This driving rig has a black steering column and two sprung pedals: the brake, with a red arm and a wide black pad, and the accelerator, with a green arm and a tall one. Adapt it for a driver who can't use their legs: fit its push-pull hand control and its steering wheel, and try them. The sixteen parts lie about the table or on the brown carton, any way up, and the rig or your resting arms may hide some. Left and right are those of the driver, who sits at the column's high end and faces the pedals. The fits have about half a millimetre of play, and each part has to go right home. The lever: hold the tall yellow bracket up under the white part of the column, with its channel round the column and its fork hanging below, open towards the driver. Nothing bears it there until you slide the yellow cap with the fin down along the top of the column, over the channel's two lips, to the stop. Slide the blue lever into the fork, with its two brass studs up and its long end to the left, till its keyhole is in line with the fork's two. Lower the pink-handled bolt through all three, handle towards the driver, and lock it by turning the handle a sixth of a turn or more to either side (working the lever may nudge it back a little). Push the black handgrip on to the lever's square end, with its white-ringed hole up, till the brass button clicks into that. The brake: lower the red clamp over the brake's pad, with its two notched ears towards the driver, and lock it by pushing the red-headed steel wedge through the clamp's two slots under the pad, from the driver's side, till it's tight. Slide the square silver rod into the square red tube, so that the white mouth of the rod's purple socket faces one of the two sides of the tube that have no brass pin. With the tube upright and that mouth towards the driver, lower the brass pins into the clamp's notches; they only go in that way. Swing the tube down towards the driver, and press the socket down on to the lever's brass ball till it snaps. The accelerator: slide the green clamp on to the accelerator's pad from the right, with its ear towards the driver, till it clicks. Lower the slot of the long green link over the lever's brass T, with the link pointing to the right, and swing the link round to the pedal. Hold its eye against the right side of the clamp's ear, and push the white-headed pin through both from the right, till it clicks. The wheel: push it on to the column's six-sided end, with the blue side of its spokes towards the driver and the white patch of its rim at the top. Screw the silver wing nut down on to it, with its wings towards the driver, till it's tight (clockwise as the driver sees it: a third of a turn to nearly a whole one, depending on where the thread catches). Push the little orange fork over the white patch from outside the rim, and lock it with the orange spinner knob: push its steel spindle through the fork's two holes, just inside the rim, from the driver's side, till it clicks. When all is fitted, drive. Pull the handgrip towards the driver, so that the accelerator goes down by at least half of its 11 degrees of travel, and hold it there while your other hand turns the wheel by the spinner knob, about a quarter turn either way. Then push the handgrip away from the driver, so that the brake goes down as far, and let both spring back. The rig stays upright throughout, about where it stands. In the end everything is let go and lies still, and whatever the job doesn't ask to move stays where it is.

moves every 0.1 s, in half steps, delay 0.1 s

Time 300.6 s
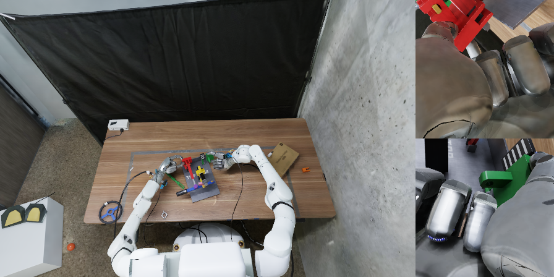C556 R492823434402508519496402520053e571758345 L454823426593526526468520593016e400785295

R510498508 L519502490
R510498508 L519502490
R507498507 L519502490
R503498506 L519502490
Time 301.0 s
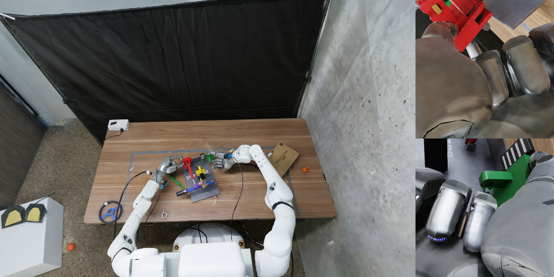C556 R493823434402508520496402520053e572758345 L454823426593526526468520593016e400785295

L519502490
L519502490
L519502490
L519502490
R494500503 L519502490
R489500506500498500490 L519502490
R485498505 L519502490
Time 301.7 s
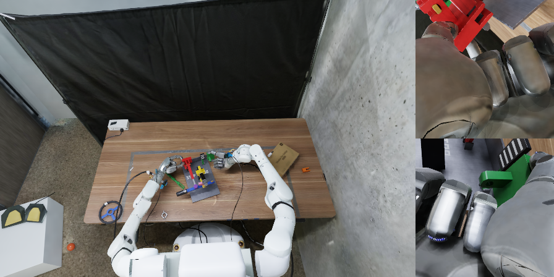C556 R493823435402508520496402520053e571758346 L454823426593526526468520593016e400785295

R487498504 L519502490
R487500504498498498490 L519502490
R487500504e472480515 L519502490
R490498502 L519502490
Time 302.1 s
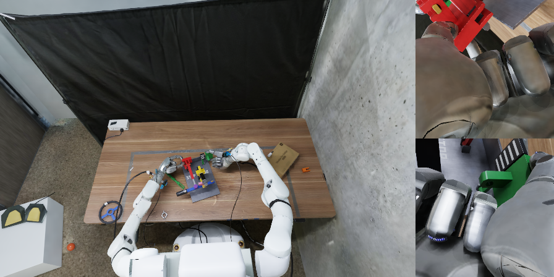C556 R490823436402508519496402521053e567756348 L454823426593526526468520593016e400785295

L519502490
L519502490
L519502490
L519502490
L519502490
L519502490
L519502490
R498502498502500502490 L519502490
R495502497505500503490 L519502490
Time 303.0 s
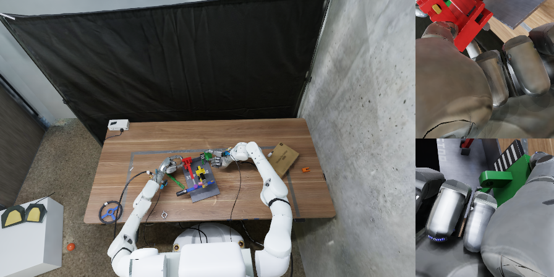C556 R489822436402508519496402520053e566755348 L454823426593526526468520593016e400785295

R493502495 L519502490
R491502494 L519502490
R487500494 L519502490
R484498493 L519502490
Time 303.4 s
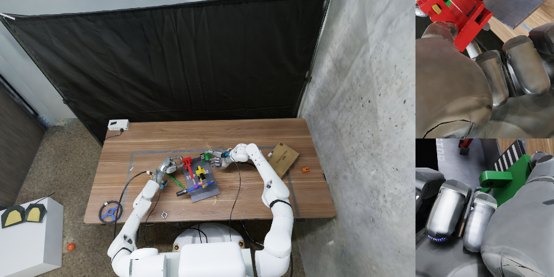C556 R489823436402508520496402518053e568756347 L454823426593526526468520593016e400785295

R480498489 L519502490
R477496488 L519502490
R473496487 L519502490
R469496485 L519502490
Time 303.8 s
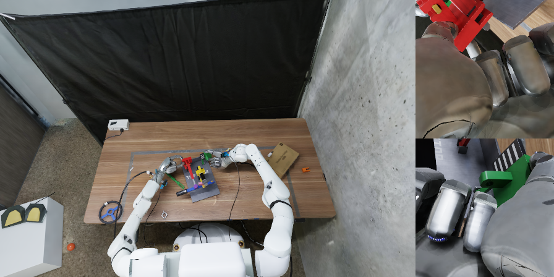C556 R489823437403508521495402518053e568757347 L454823426593526526468520593016e400785295

R500500500500500500490 L519500490
R500500500 L519500490
L519502490
R496500499 L519502490
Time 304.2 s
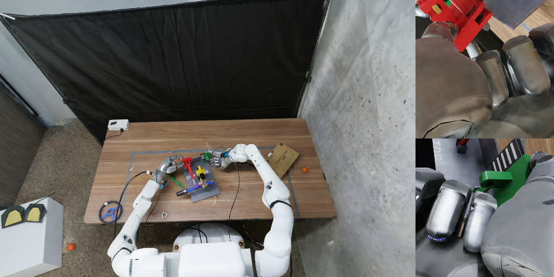C556 R489823437403508522496402518053e568757347 L454823426593526526468520593016e400785295

R496498499 L519502490
R496498499 L519502490
R500496498500492500490 L519502490
R502494500502482502490 L519502490
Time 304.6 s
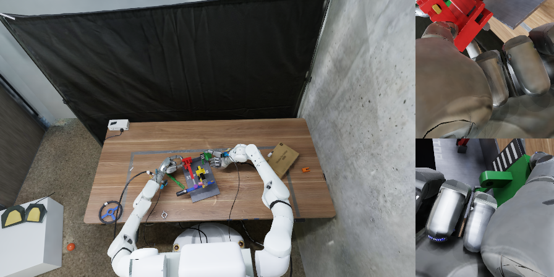C556 R489824437403508521495402518053e567756347 L454823426593526526468520593016e400785295

R502492502502482500490 L519502490
R502488502501484496490 L519502490
R500492502501492496490 L519502490
R499494504 L519502490
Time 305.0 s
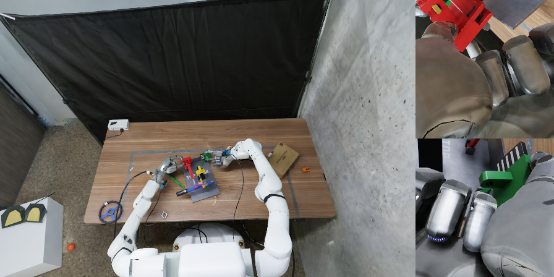C556 R489823436401509509493402516053e559749352 L454823426593526526468520593016e400785295

R498498500e496496501 L519502490
R496500501 L519502490
R498500498e500498500 L519502490
R497500496 L519502490
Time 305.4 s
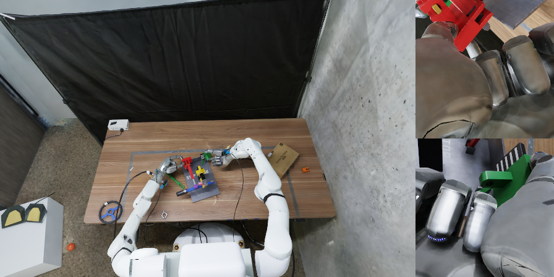C556 R489822436401510509492402516053e559748352 L454823426593526526468520593016e400785295

R497500496e502500500 L519502490
R497502496e500500500 L519502490
R497502496 L519502490
R497502494 L519502490
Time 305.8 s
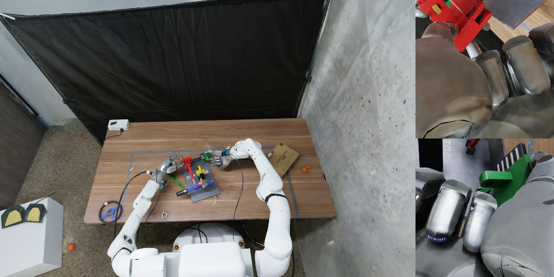C556 R489822436401510509492402516053e561748352 L454823426593526526468520593016e400785295

R493500495498502502490 L519502490
R491500494499506504490 L519502490
R487500494499510504490 L519502490
R484500491497512505490 L519502490
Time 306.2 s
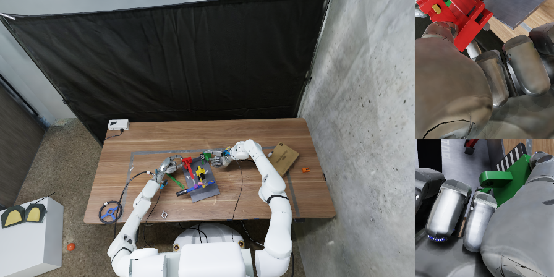C556 R489823436401510513493402517053e564750350 L454823426593526526468520593016e400785295

R480500491497510507490 L519502490
R500500500500500500490 L519502490
R500500500500500500490 L519502490
L519502490
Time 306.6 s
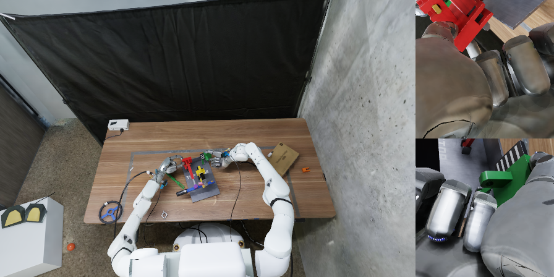C556 R489823436402509518494402518053e568754348 L454823426593526526468520593016e400785295

L519502490
L519502490
L519502490
R502498500499504504490 L519502490
R504498499495508507490 L519502490
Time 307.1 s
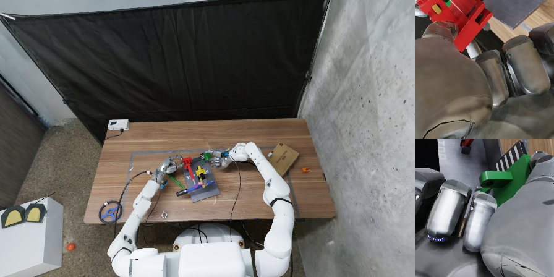C556 R489823436402509518494402518053e568754348 L454823426593526526468520593016e400785295

R504500501497506505490 L519502490
R502500502 L519502490
R500500500 L519502490
R498500500 L519502490
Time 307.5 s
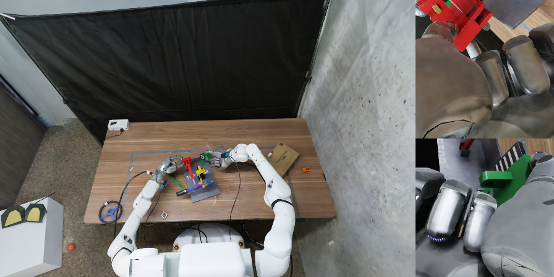C556 R489823436402507521497402520053e570756347 L454823426593526526468520593016e400785295

R496500499 L519502490
R494500499 L519502490
R489500498 L519502490
R487500498 L519502490
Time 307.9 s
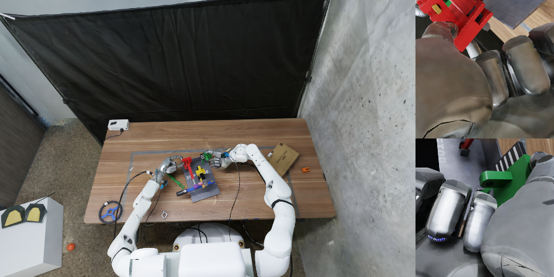C556 R489823436403508521496402519053e570756347 L454823426593526526468520593016e400785295

R485500497 L519502490
R482498493 L519502490
R478498492 L519502490
R474498491 L519502490
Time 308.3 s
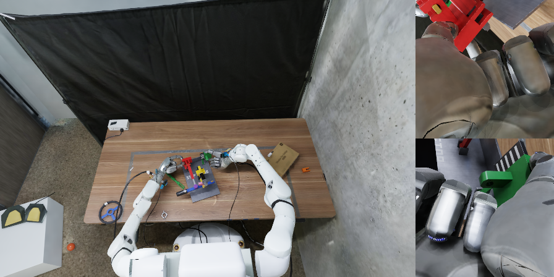C556 R488823436403509522496402519053e570756347 L454823426593526526468520593016e400785295

R469498487 L519502490
R467496486 L517502491
R462496483499496504490 L519502490
R500500500500500500490 L519500490
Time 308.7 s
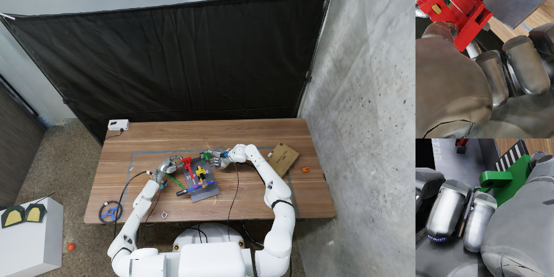C556 R488823437403510524495402519053e570756347 L454823426593526526468520593016e400785295

L519500490
R496500499 L519502490
R496500499 L519502490
R496500499 L519502490
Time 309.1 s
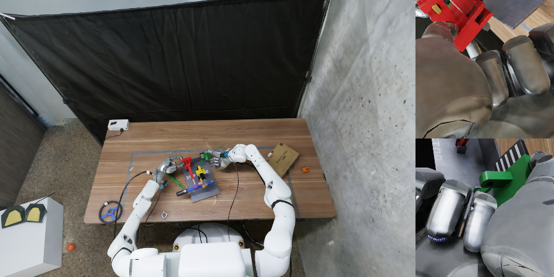C556 R488823437403510523495402519053e570756347 L454823426593526526468520593016e400785295

R496500499 L519502490
R497498496 L519502490
R501498496500498502490 L519502490
R503496495501496504490 L519502490
R506496497 L519502490
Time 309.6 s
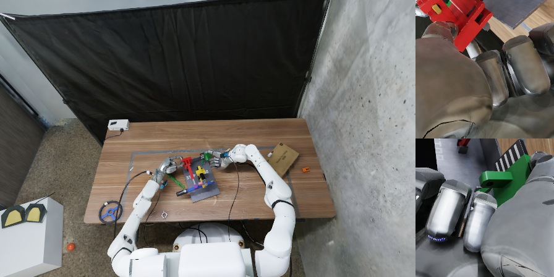C556 R489823436403509522495402519053e570756346 L454823426593526526468520593016e400785295

R504496499 L519502490
R504498501 L519502490
L519502490
L519502490
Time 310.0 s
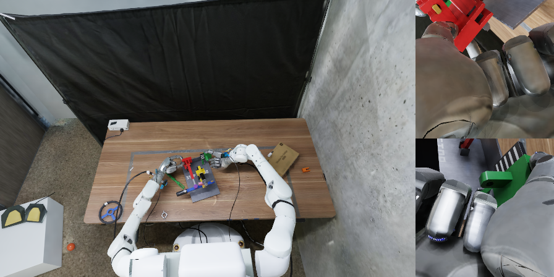C556 R489823436403508521496402519053e571756346 L454823426593526526468520593016e400785295

L519502490
L519502490
L519502490
L519502490
L519500490
L519502490
L519502490
R498500498 L519502490
R494500499 L519502490
R491502498 L519502490
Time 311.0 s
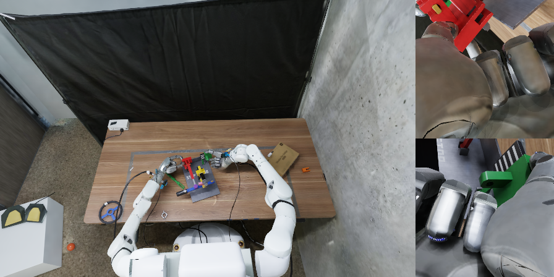C556 R489822436403508522496402519053e571756346 L454823426593526526468520593016e400785295

R491502498 L519502490
R489500496 L519502490
R489500496 L519502490
R489500496 L519500490
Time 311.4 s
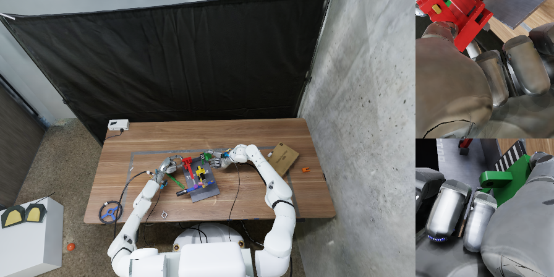C556 R489823436403508522496402519053e571756346 L454823426593526526468520593016e400785295

R489500496 L519502490
R489498496 L519502490
R489498496 L519502490
R489498496 L519502490
R489498496 L519502490
R489498496 L519502490
R489498496 L519502490
R491498494 L519502490
R490496492 L519500490
R490496492 L519502490
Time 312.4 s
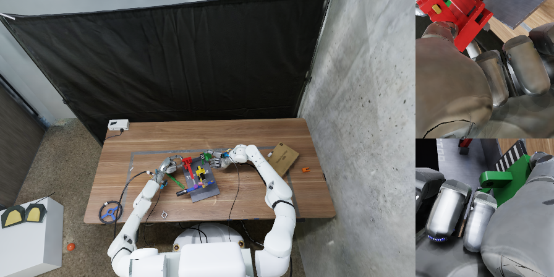C556 R489823436403509522495402519053e571757346 L454823426593526526468520593016e400785295

R488496492 L519502490
R486496492 L519502490
R486496490 L519502490
R486496490 L519502490
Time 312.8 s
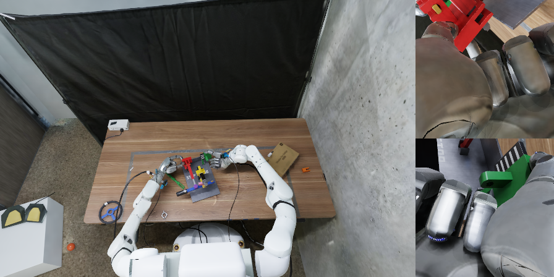C556 R488823435403509523495402519053e572757346 L454823426593526526468520593016e400785295

R486496490 L519500490
R486496490 L519502490
R486496490 L519502490
R486496492 L519502490
R486496492 L519502490
R486496492 L519502490
R486496490 L519502490
R486496490496494501490 L519502490
R484496491494492501490 L519502490
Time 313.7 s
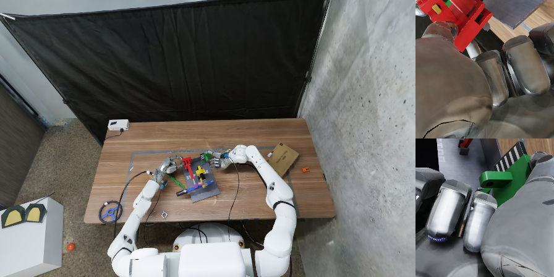C556 R489823435403509523495402519053e571757346 L454823426593526526468520593016e400785295

R482496491492490503490 L519502490
R480496489493490505490 L519502490
R487496494500494500490 L515500491
R489496496507496495490 L515500491
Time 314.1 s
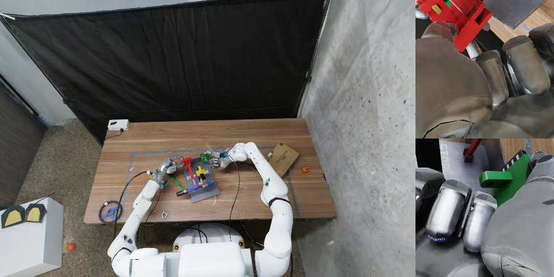C556 R486823434402508518496403523053e566754349 L455823426593526526468520593016e400785295

R489496494506498499490 L515502491
R491496494505500505490 L515502491
R493496495 L515502491
R493496497 L515502493
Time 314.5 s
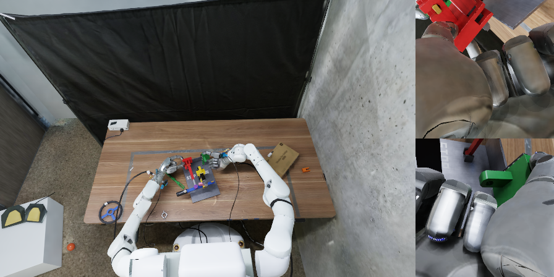C556 R486823434402508518495402519053e569755347 L455823426593526526469520593016e400785295

R493494497 L513500494
R493494497 L513500494
R491496498 L513502494
R492496499 L513502494
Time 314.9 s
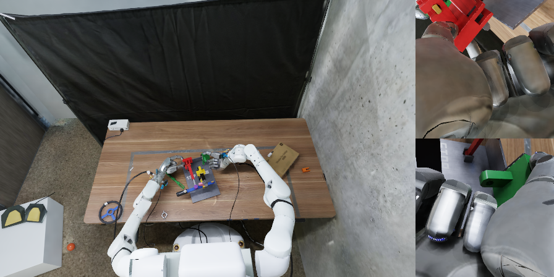C556 R486823434402508518495402519053e569756347 L455823426593526526469520593016e400785295

R492494499 L513500494
R491496498 L513500494
R491496498 L513502494
R489494498498500500490 L511502494
R489494498494500499490 L511502494
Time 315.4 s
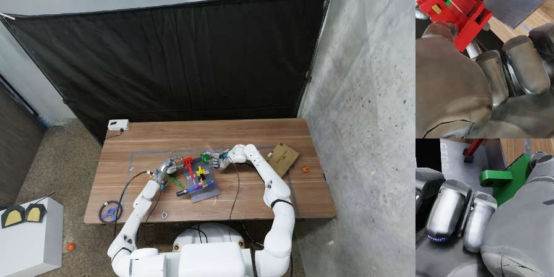C556 R486823433402508518496402519053e569756347 L455823426593526526469520593016e400785295

R485496497 L511500494
R487496498 L511500494
R485496497 L511502494
R481494495 L511502494
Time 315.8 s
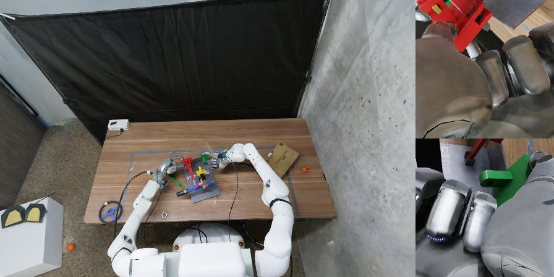C556 R484823433402509518495402522053e567755348 L455823426593526526469520593016e400785295

R481494495 L511502494
R481496495 L511500494
R483496495 L511500494
R485496497 L511502494
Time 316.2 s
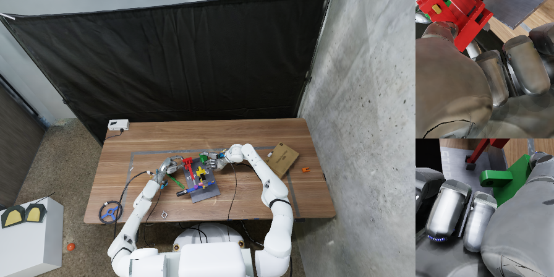C556 R482823432402509518495402521053e567756348 L455823426593526526469520593016e400785295

R485494497 L511502494
R487494494 L511502494
R487494494 L511500494
R487494494 L511500494
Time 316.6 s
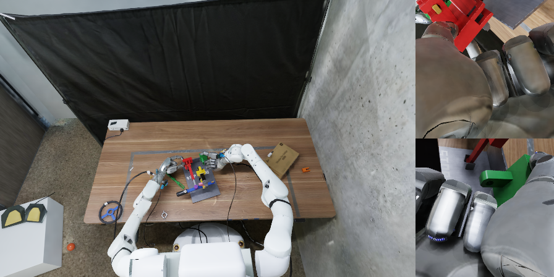C556 R482823433402510518494403521053e567756348 L455823426593526526469520593016e400785295

R487494494 L511502494
R487494494 L511502494
R487494494 L511500494
R487494494 L511500494
R494496499498498502522 L504502497500502498526
R500496502498498502522 L498502498500502498526
R498496502500498500519 L498500498500502498519
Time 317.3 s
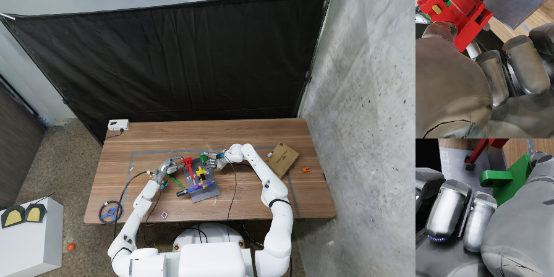C556 R481822432402508517496403522059e567756348 L456823426593526525470520593025e400785295

R510502508 L492496503
R520502496 L486494503
R525500483 L478492500
R530498476 L469490498
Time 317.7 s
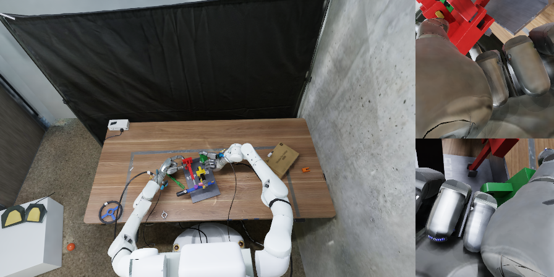C556 R481821430402508516495403522069e568756347 L456823425594525524471521593035e400785295

R528498475 L467490498
R524502477 L473490499
R520504486 L482492499
R515506495 L480492500
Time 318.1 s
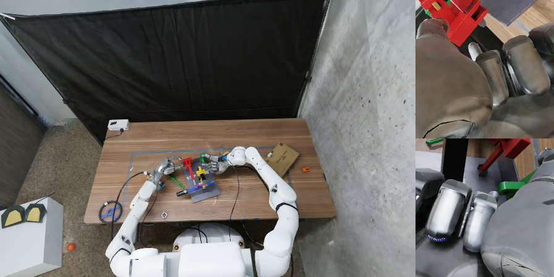C556 R484819425402508516496402522069e576759343 L451822424594525524471521593036e398784294

R513506504 L480490500
R513506506 L478490500
R514506508 L478490500
R514508508 L477490498
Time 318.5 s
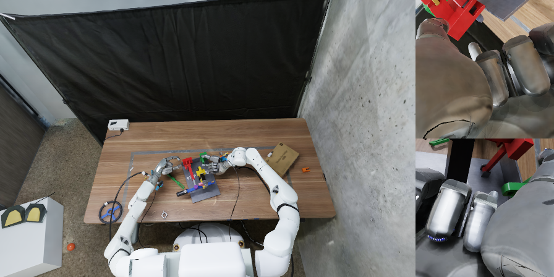C556 R484819424402508516496402522069e577759343 L449822423594525524471521593036e397784293

R514508508 L478490500
R509506506 L484492501
R507504503 L492494501
R502502502e505492503 L494494503
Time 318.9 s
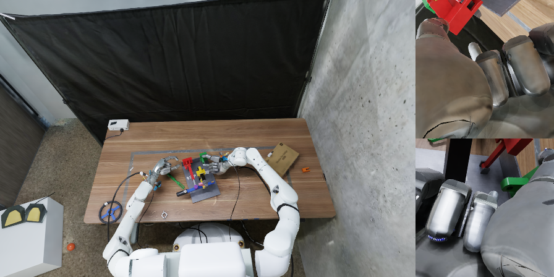C556 R485820425402509517495403522069e577759343 L447821423594525524471521593036e396783292

Re505492503 L494494503
L494494503
L494494503
L494494503
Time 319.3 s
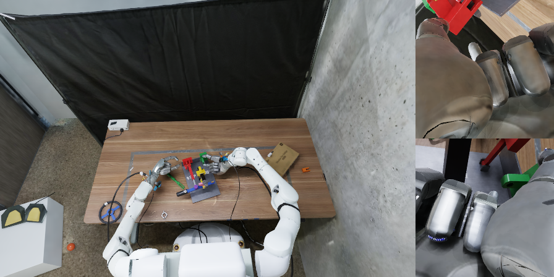C556 R486820425402509517495403522069e578758343 L447821423594525524471521593036e396783292

L496496501
hold
hold
hold
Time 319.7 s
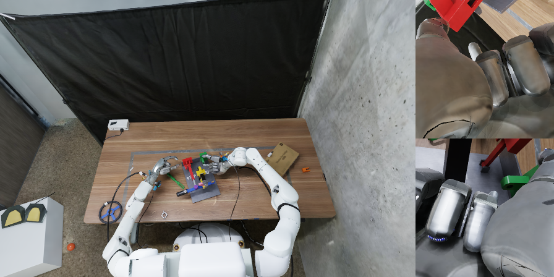C556 R485820425402509517495403522069e578758343 L446820423594525524470520593036e396783292

hold
R531498494 L500472500
R559494489 L502444500
R565498490 L502438502
R561498491 L504440499
